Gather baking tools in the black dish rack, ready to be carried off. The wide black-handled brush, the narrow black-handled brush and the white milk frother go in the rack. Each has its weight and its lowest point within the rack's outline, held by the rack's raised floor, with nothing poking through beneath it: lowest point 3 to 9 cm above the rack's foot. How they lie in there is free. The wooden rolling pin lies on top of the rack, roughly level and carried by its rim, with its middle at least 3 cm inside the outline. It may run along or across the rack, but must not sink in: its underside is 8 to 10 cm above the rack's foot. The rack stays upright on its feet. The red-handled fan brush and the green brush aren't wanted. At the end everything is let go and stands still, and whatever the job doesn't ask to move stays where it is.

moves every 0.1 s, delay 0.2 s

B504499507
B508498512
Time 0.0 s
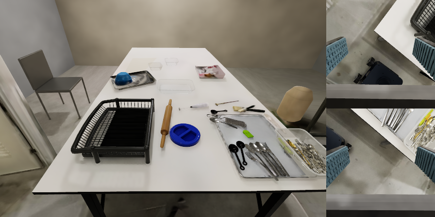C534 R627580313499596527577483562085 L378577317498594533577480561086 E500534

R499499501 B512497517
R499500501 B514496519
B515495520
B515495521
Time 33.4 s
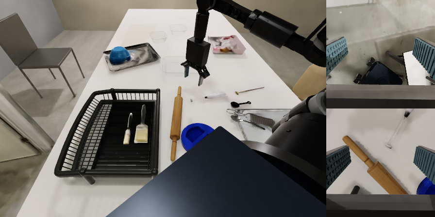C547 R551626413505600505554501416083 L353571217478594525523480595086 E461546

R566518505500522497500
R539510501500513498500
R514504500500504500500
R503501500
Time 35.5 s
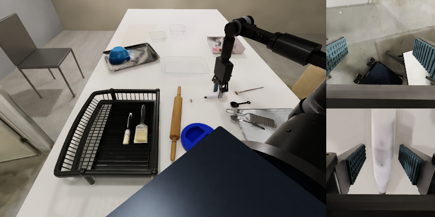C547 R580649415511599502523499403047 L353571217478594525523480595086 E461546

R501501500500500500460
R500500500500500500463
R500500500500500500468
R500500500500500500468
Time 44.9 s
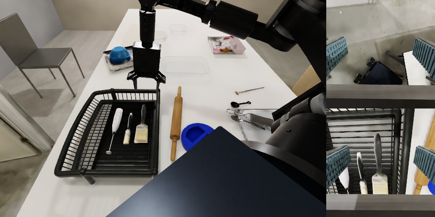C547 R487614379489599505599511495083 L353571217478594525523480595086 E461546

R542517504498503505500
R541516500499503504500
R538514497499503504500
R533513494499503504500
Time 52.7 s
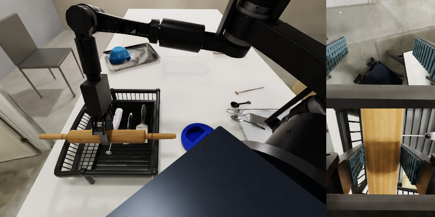C547 R453617322500597474502526597045 L353571217478594525523480595086 E461546

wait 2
R499506500
R499513500
R500515500
R500514500
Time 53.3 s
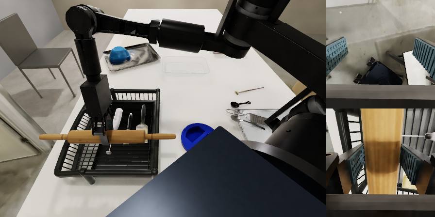C547 R453619322500597475502525597045 L353571217478594525523480595086 E461546

R500514500
R500513500
R500510500
R500507500
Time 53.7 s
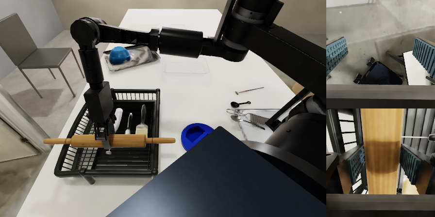C547 R453626322500597474502526597045 L353571217478594525523480595086 E461546

R500504500500499500528
R500501501500499500528
R500500500500500500526
R500500500500500500511
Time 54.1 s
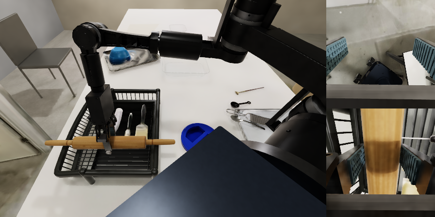C547 R453627322500597474501526597062 L353571217478594525523480595086 E461546

hold
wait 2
R500492502
R500483505
R500475507
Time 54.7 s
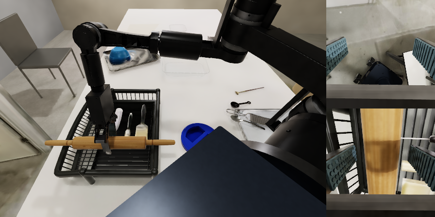C547 R452626323500597474502526597071 L353571217478594525523480595086 E461546

R500471508
R508464506500500500513
R517458504500500500513
R524460506500500500511
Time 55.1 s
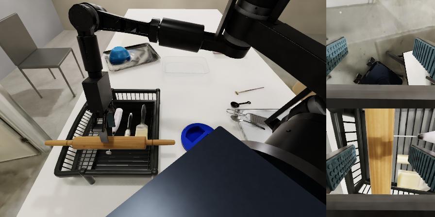C547 R454613325500597474501526597073 L353571217478594525523480595086 E461546

R528465508500501500505
R530467507
R531466507
R517481505
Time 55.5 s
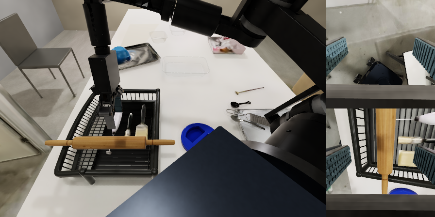C547 R466597327500597474502526597082 L353571217478594525523480595086 E461546

R503495502
hold
hold
hold
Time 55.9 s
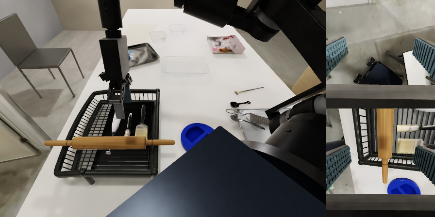C547 R470592329500596474502526596082 L353571217478594525523480595086 E461546

hold
hold
hold
hold
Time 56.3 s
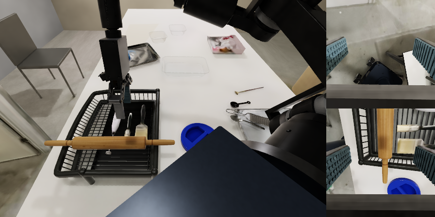C547 R470592329500596474502526596082 L353571217478594525523480595086 E461546

hold
hold
hold
hold
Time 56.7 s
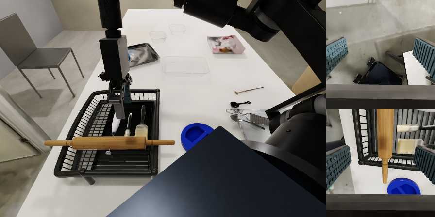C547 R470592329500596474502526596082 L353571217478594525523480595086 E461546

hold
hold
hold
hold
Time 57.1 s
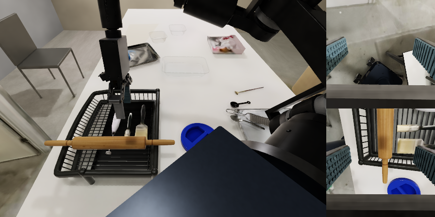C547 R470592329500596474502526596082 L353571217478594525523480595086 E461546

done
